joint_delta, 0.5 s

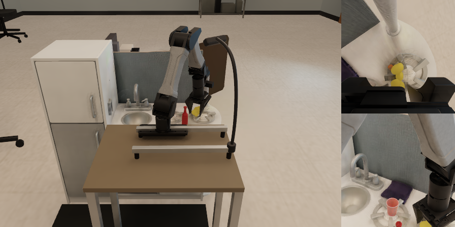R joints -27 124 67 -24 1 3, 308 -157 35, 14 -8 -99, -50 -87 0, 56. Camera -962 -36 740, 87 1 -49, 0 -100 0

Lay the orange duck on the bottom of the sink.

R500500505500500500500
